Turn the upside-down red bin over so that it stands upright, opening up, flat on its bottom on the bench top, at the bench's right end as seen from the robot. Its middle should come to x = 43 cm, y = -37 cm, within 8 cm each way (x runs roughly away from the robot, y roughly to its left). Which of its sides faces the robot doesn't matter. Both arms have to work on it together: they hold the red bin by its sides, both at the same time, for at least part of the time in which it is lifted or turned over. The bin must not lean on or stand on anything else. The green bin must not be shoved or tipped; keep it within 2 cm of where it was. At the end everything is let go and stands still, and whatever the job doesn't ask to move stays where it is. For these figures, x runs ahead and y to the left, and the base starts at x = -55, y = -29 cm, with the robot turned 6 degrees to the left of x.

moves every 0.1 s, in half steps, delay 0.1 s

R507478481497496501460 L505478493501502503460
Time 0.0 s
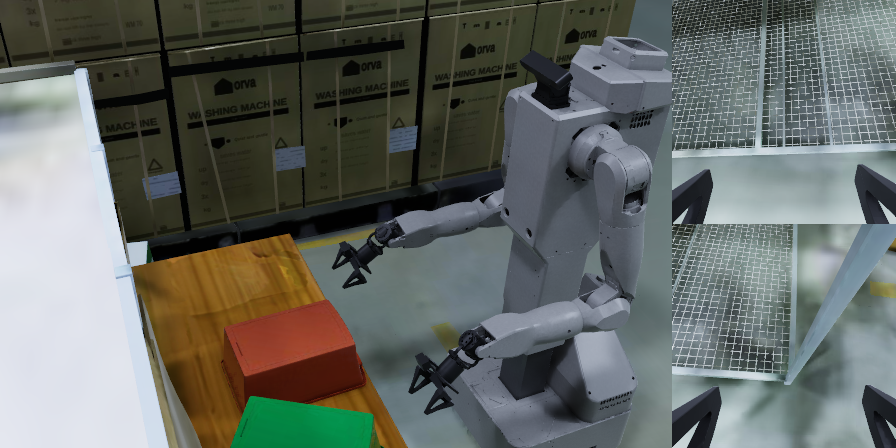C535 R496895722426564480464487592089e640859767 L548893583431563465467516593089e686859644 E500533

R513454460494492500460 L510458491505504504460
R519424434489486500460 L517432479504506506460
R522410425487482501460 L521420472503508508460
R524406419487482501461 L521416472505508508462
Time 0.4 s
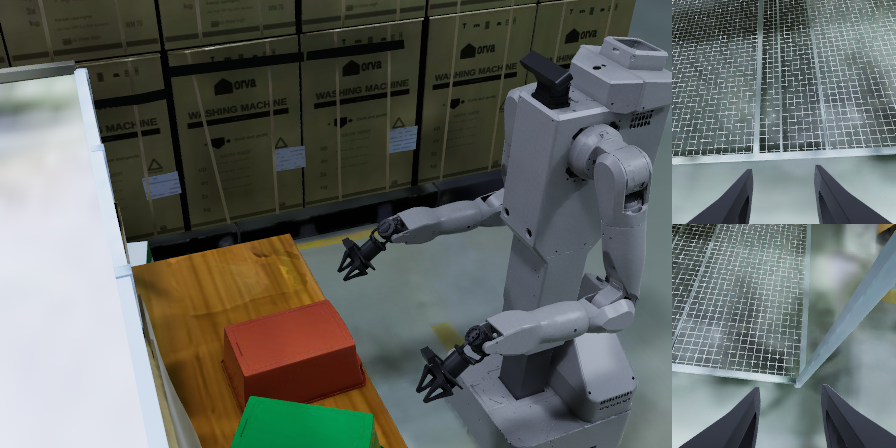C535 R500886714428563473458490590030e640859767 L550882581427561469470512595030e689859641 E500533

R522406421487482501478 L523418472506508507478
R522406414485482501500 L523422474508508507500
R524406415487482501500 L523422474507510509500
R524408415487480501500 L523424472505508508500
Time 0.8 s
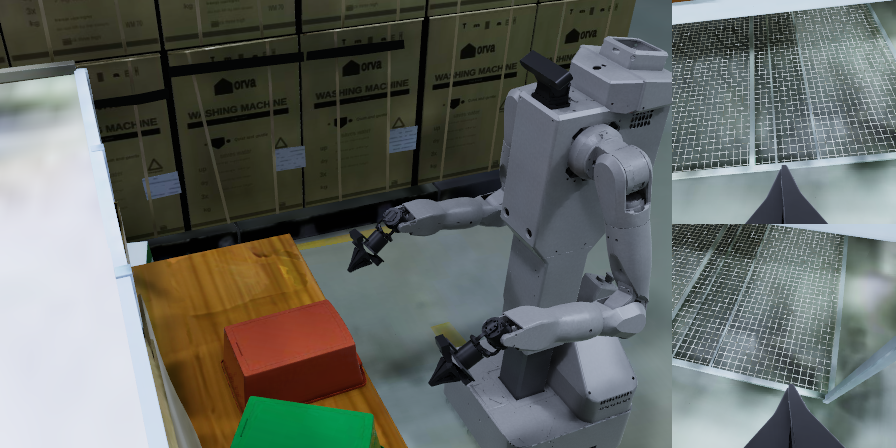C535 R505868698432561459447497585000e638859766 L555864575422558477475505597000e693857632 E500533

R525410411485480501500 L523426472505510508500
R523412410485480501500 L523428474507510509500e522482446
R527412407484480503500 L524430471507508509500
R525416411487480501500 L527434468505510508500
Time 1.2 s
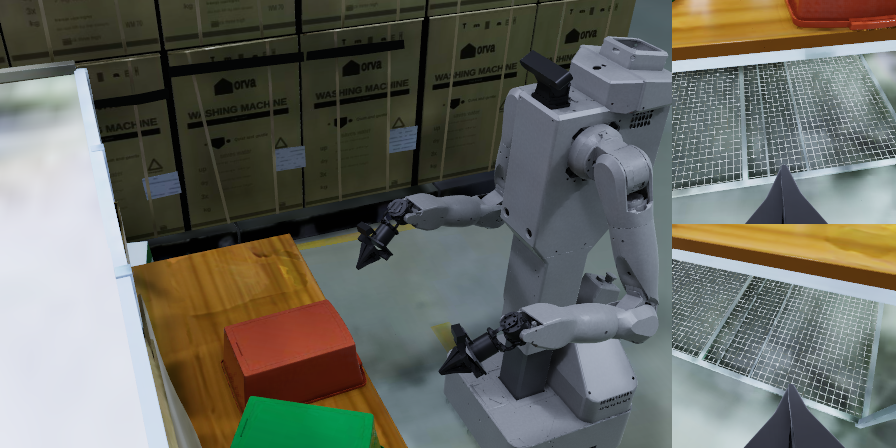C535 R512852679439556444435506576000e631859764 L559848569416552485482498598000e697854623 E500533

R520416420489480502500e402476544 L525434469507510509500
R516414418487478506500 L524440471508510507500
R521416410485480505500 L525440469507510509500e526472443
R530436411487480501500 L521450472507508509500e529470447
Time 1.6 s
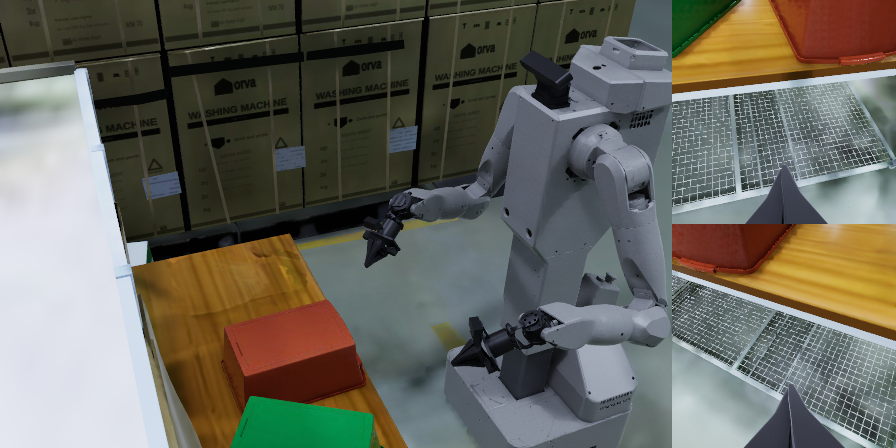C535 R516837663447550432425511566000e615855770 L564834563412546494489492599000e700850615 E500533

R525446422487482499500e452488480 L520464476504508506500
R519454434489486500500e450484490 L517472477505506504500
R504468461493492502500 L511484489505504504500
R504468461493492502500 L512488485505504504500e524478471
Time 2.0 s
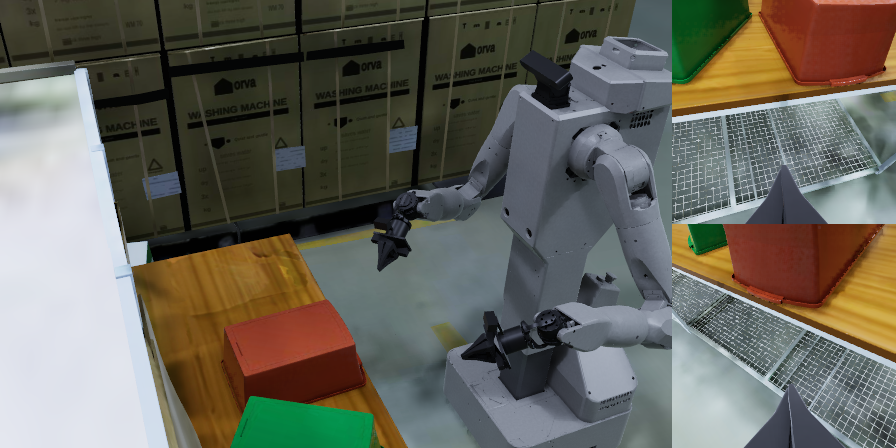C535 R523828647456545422418516555000e607853766 L568824558409541500495489599000e705845606 E500533

R514468446489488500500e457484490 L515482484507508505500e529470462
R524466430488484498500e449480487 L521478472503508503500
R511468453493488502500 L514484475
R498466459492492503500 L510488485505504504500
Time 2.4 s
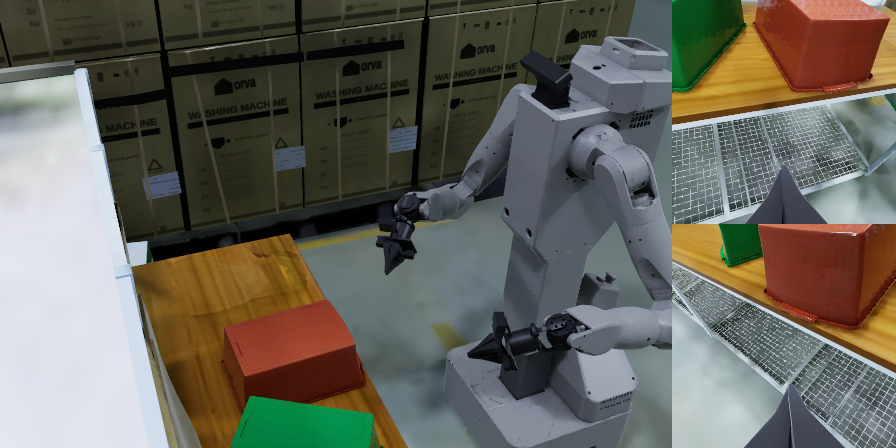C535 R528823637464540416414519547000e600851764 L571819554408538505500486599000e709841600 E500533

R513470443491488501500 L512488485509506505500e526474471
R524472430490484498500e450476481 L519480473508506507500e531466465
R519472445490488498500e450474496 L516490474
R506470455493490502500 L515492478503504503500
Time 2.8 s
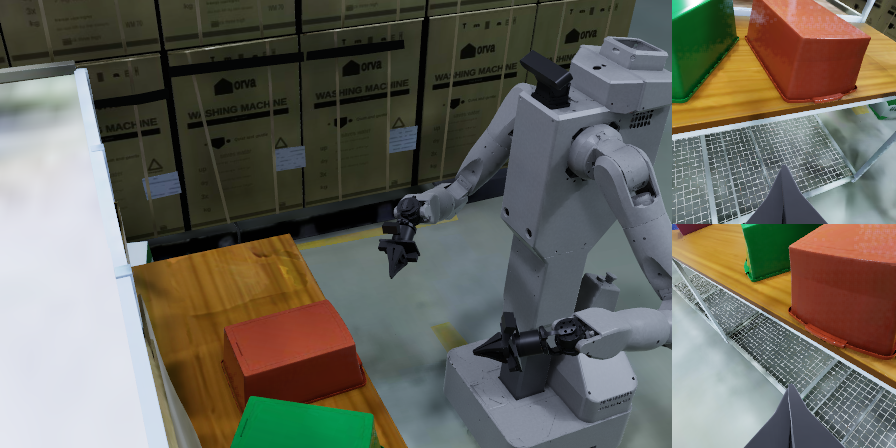C535 R532818626471535411410522538000e594848760 L574815551406533511505482598000e713836596 E500533

R499472452492492503500 L515492484506506507500e520478482
R516480442491486501500 L515494478507506505500e522474476
R522476442489486500500e465478478 L516498474504504501500
R508482469494494500500e465478495 L508500484
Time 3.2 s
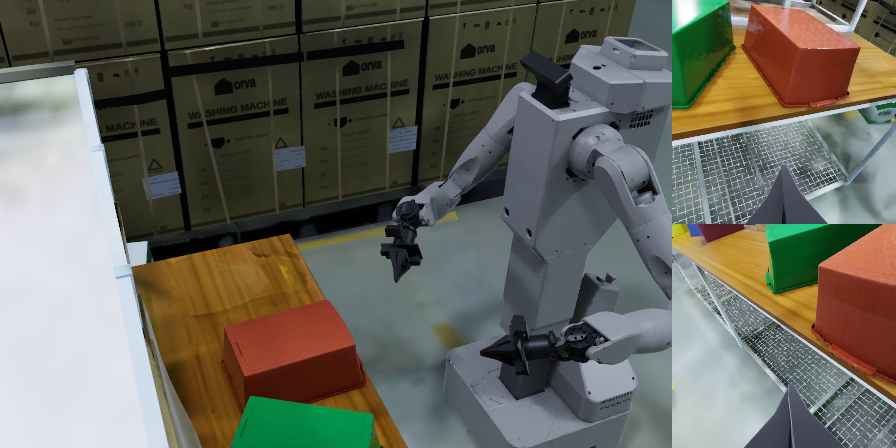C535 R534815617478531407407522530000e587844757 L577812548406528516510479597000e716833592 E500533

R497484480496496500500 L505500491504502501500
R494488481496496500500 L507500494e516482487
R504494474496494499500 L506502489504502501500e518480486
R512492475496494499500e479486492 L506506489
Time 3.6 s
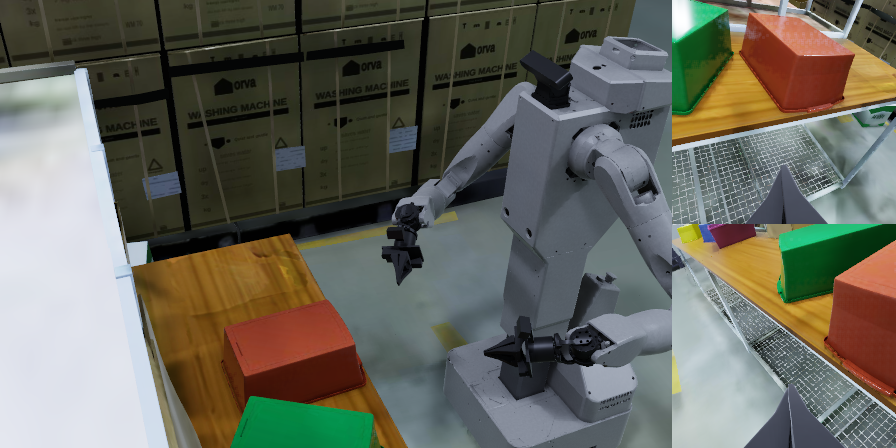C535 R534813612481528406406523526000e583841756 L578810547405526519513477597000e717831591 E500533

R511486476496496500500e476484495 L506506489502500501500
R503486482496496500500 L505502491
R494490487 L505504493504502501500e509490493
R499496485498498499500 L505504493e512488492
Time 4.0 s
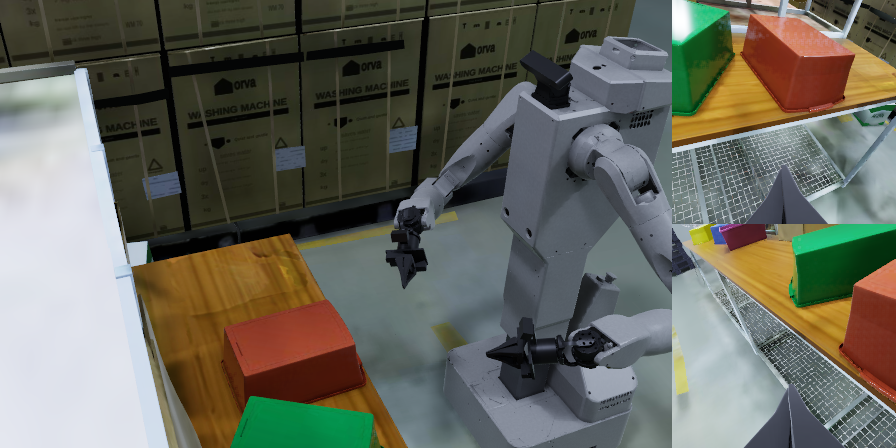C535 R536812608484526405405523523000e580839754 L579810545405525519514478596000e719828589 E500533

R506494485496496499500e484488496 L505508493
R507492488e485490499 L504504495
R500492494 L501504496
R494494500 L501506496
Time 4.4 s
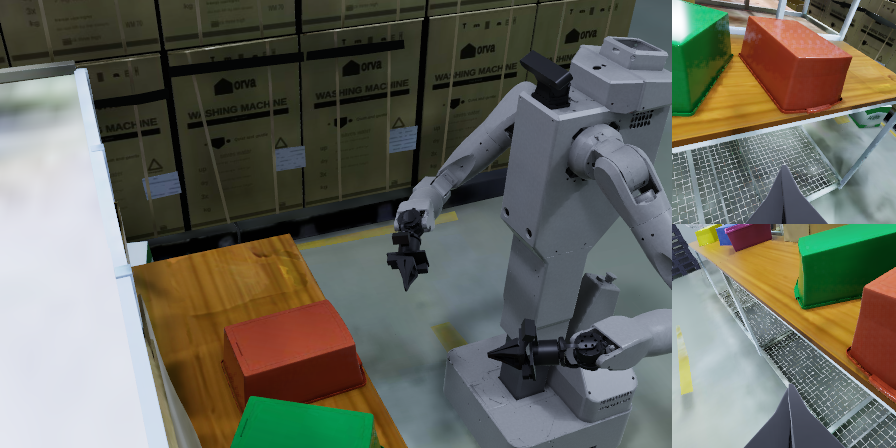C535 R538812606486525404405524520000e578838754 L579809544405524520515477596000e720827588 E500533

R496498499 L501506498
R498496499 L501506498
R498496499 L501506498
R498496499
hold
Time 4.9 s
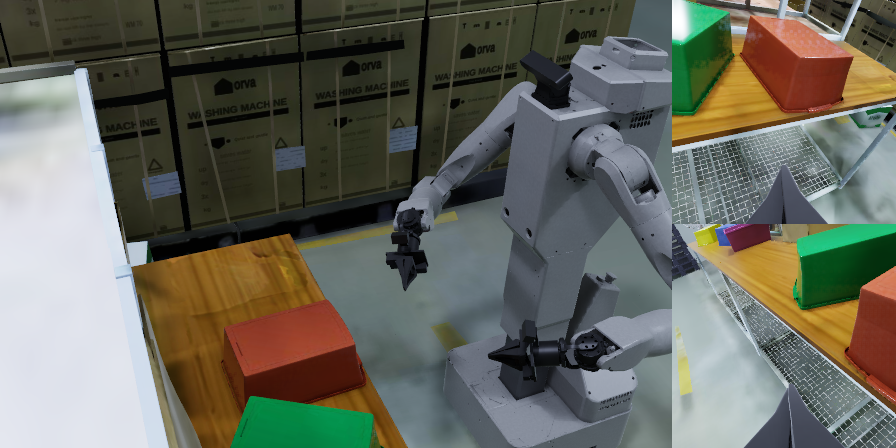C535 R537812606485525404405524521000e578838754 L580810544405524520514476596000e720827588 E500533

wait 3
B505500497
B510500494
B515500491
B519500490
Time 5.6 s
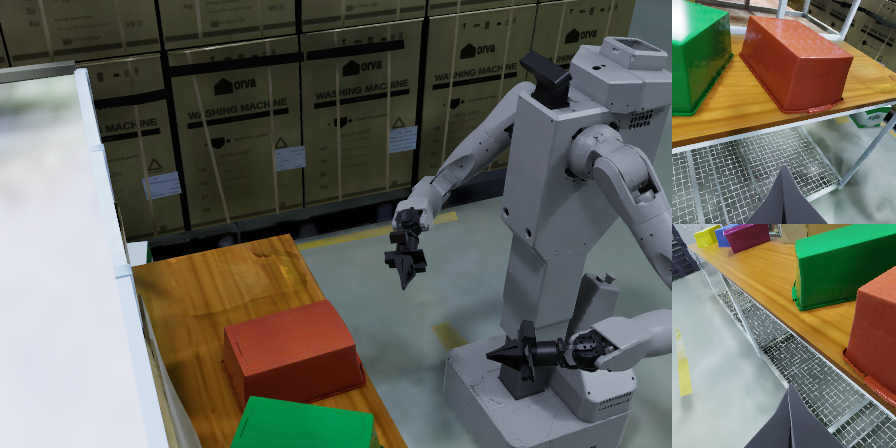C535 R536811606485525404405524521000e577838754 L578810544405524521515476596000e718827587 E500533

B520500490
B520500490
B520499490
B520499490
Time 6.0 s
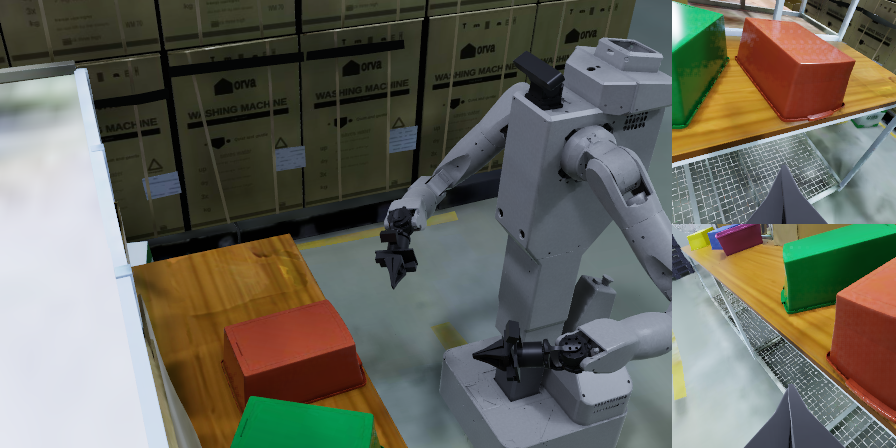C535 R529811608483525405406524523000e574838754 L570810544406524523517476596000e711827584 E500533

B520499490
B520499490
B520499490
B520499490
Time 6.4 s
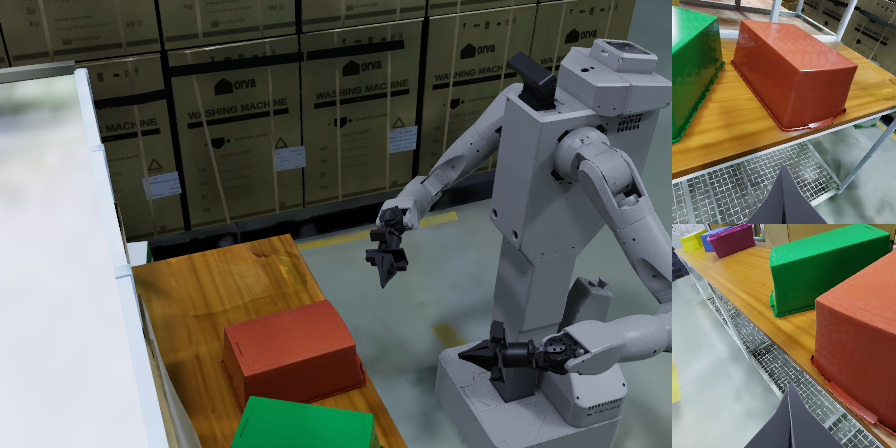C535 R522811609481525405406524525000e570838754 L562810544406524525519476595000e704827581 E500533

B520499489
B520499489
B520499489
B520499490
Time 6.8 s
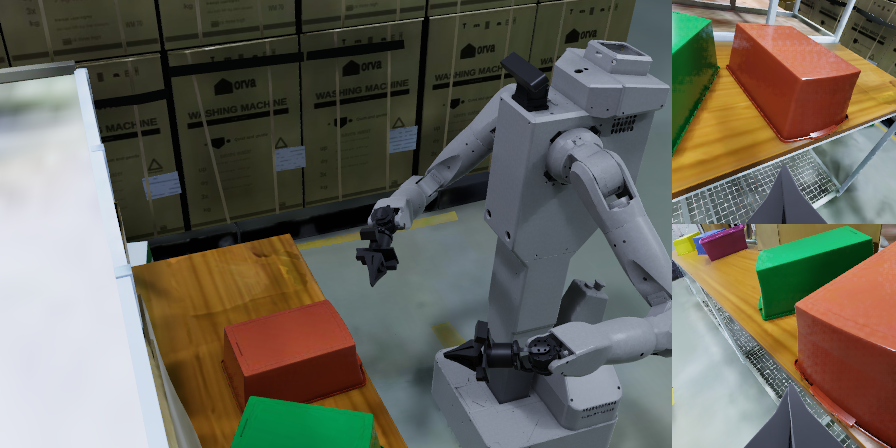C535 R515811610479525406407524527000e567838755 L553810545407524527521476595000e697827579 E500533

B519499490
B519499490
B519499490
B520499490
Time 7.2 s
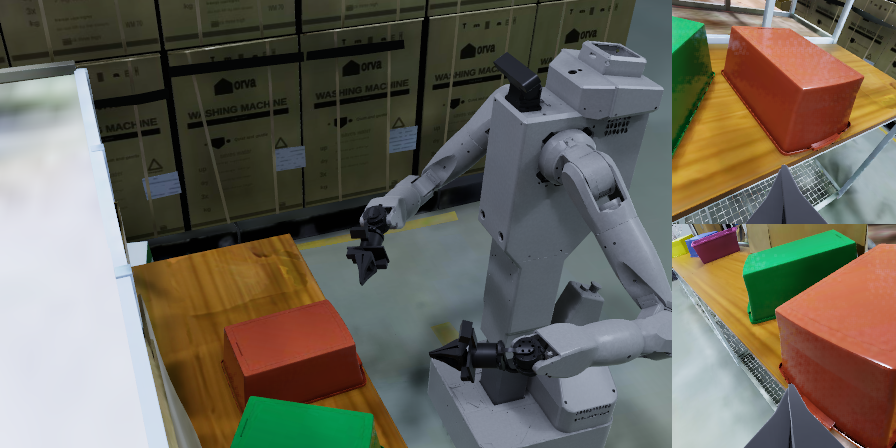C535 R509811612477525406407524529000e563838755 L545810546407524529523476594000e689827576 E500533

B520499490
B520499490
B520499490
B520499490
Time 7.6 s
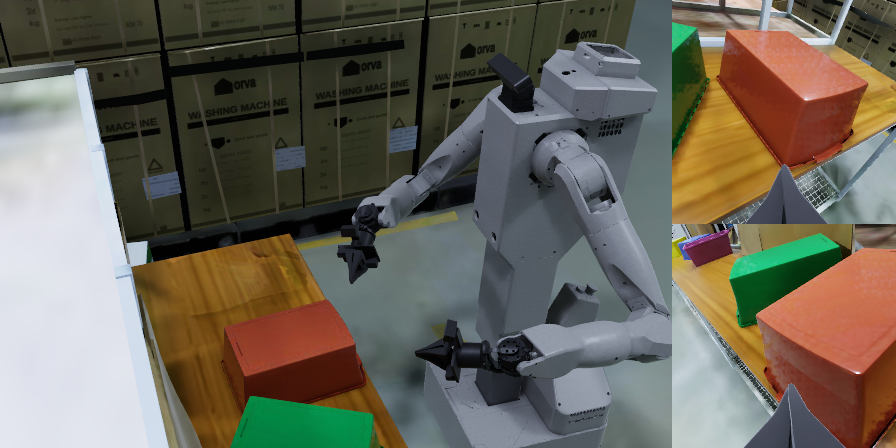C535 R502811613475525407408524531000e560838755 L537810546408524531525476594000e682827574 E500533

B520499490
B520499489
B520499489
B520499490
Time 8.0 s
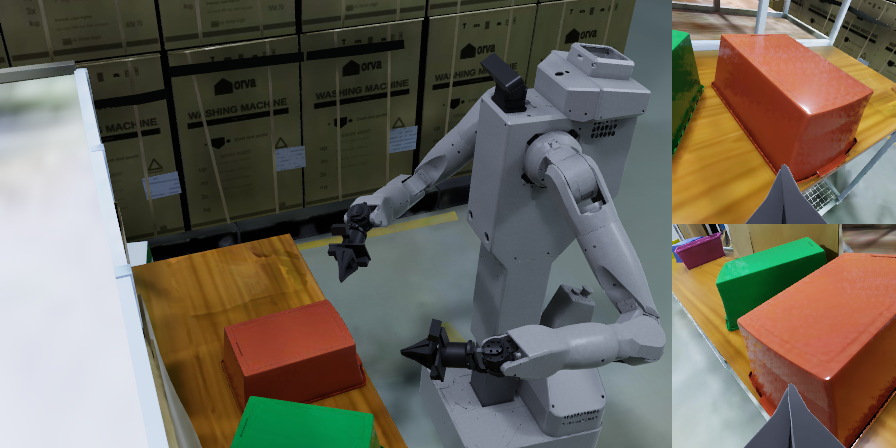C535 R496811615473525407409524533000e556838756 L529810548409524533527476593000e674827572 E500533

B520499490
B520499490
B520499490
B520500490
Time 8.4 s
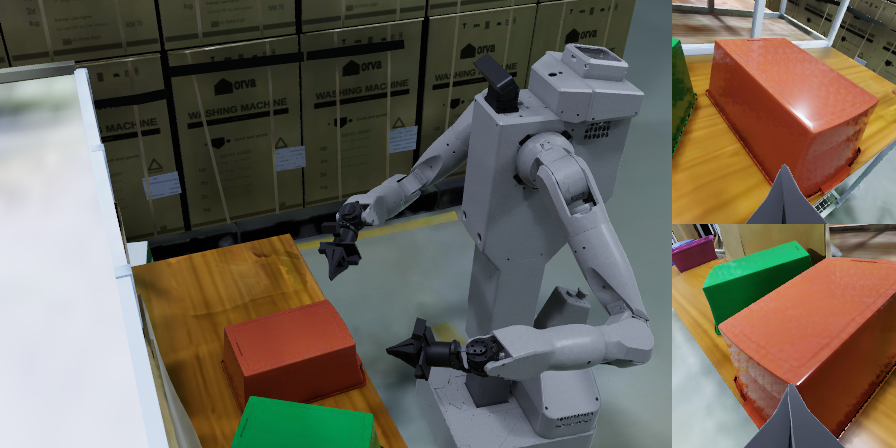C535 R489811617471525408410524535000e553838757 L521810549410524535529476593000e667827570 E500533

B520500490
B520499490
B520499490
B520499490
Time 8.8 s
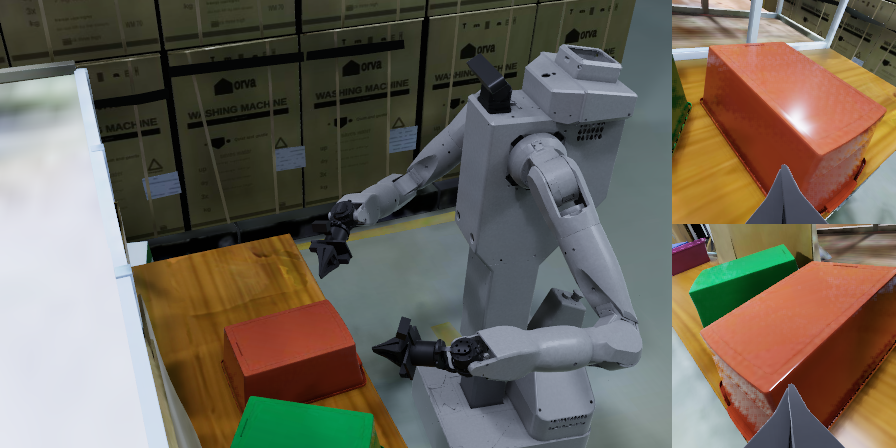C535 R482811619469525408410524537000e549838757 L513810550410524537531476592000e659827568 E500533

B515499493
B510499496
B505499498
hold
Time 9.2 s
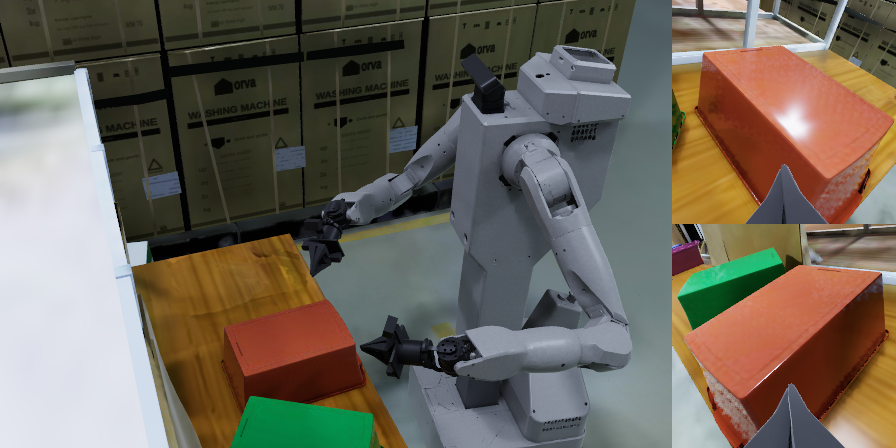C535 R477811621467525409411524539000e546838758 L507810551411524538533476591000e653827567 E500533

hold
hold
R495524495503500496500 L490522498503500496500
R487546492506502491500 L482546497506502491500
R480564488506502487500 L474564496506502487500
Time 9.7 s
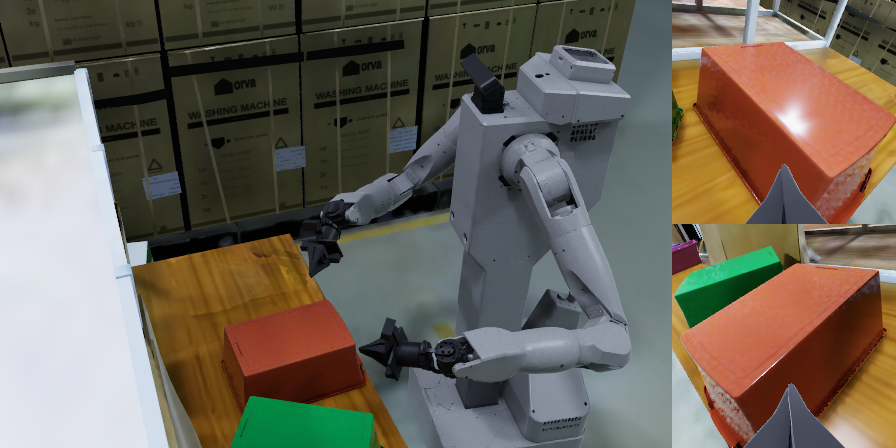C535 R476814621467526409412525540000e546838757 L506814552412526539533474591000e652827567 E500533

R487570482505500485500 L471558491504502487500
R489562482504500487500 L473544489504502490500
R488558478504502487500 L469546493504500490500
R486562473507502485500 L464552496504500488500
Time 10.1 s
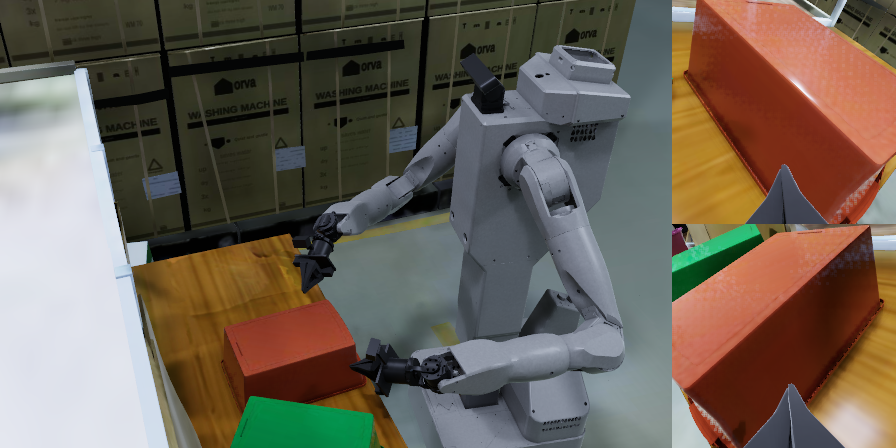C535 R471825619468532411415531542000e547838754 L501827551415532542532468589000e648826565 E500533

R490558474506500487500e491494478 L468548499504502488500e469486481
R489554466504500488500e486490473 L464542500504500490500e465486480
R480544464504502490500 L458536499502500490500
R478536464503502492500 L457530503501500492500
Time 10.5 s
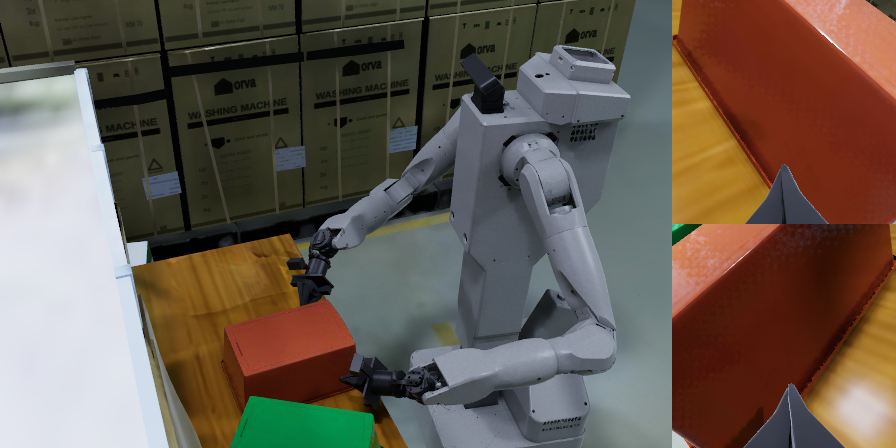C535 R469839614471539413418537544000e546838749 L494839553419538544530462588000e642825563 E500533

R492516472 L474510500
R499510471499498496500 L475504504
R495510471 L472506510
R493512470 L473512514500500498500
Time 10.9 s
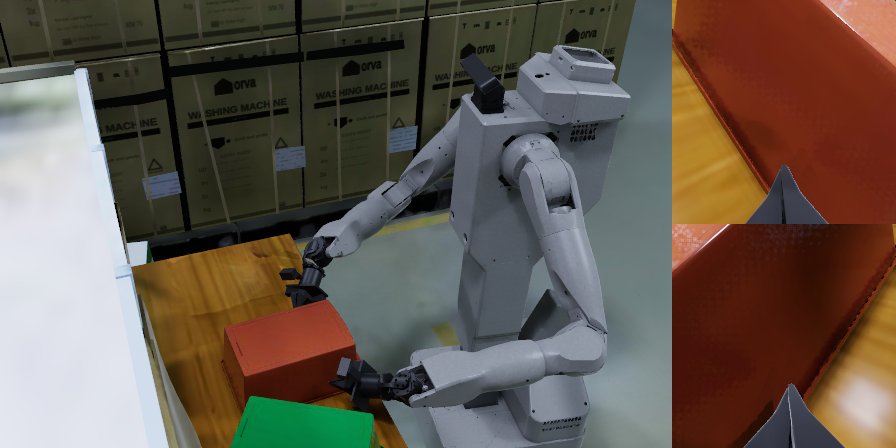C535 R466843609472541413420540545000e544837744 L489842554420540545529461587000e636825562 E500533

R500504474 L482504511e485496495
R506500479 L487500508e493492493
R507500483 L492498509
R507500483 L492496509
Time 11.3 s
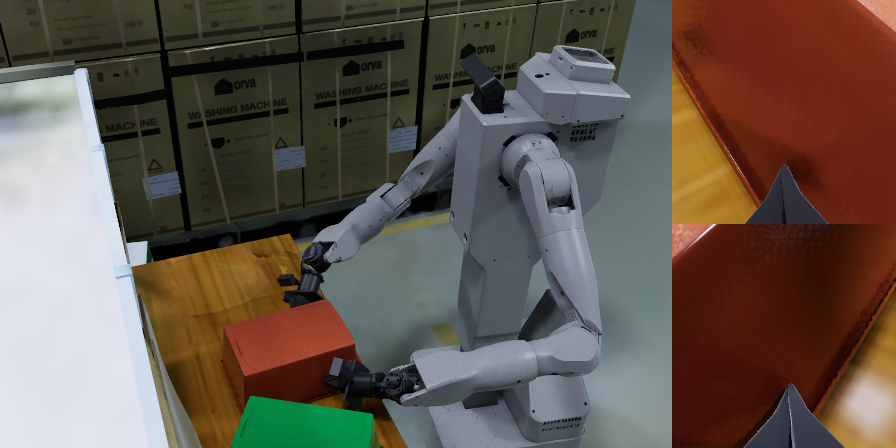C535 R466844604472541413420541544000e544836740 L485844557420541545528459587000e633826563 E500533

R507500481 L494498513
R510500479 L493496519
R514500478e493494491 L492496521
R515500480e493494495 L494496523e499492494
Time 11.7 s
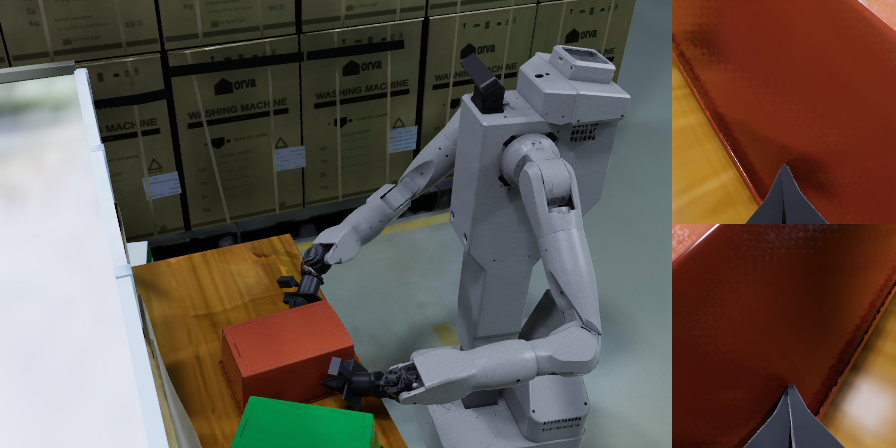C535 R465844603470541414421540546000e544836738 L484844555419542542526462589000e633826562 E500533

R517500485 L498496524504504501500e501492492
R518500489 L502496527504506501500
R523498486 L502496523504506501500
R523500486 L500494522504506503500
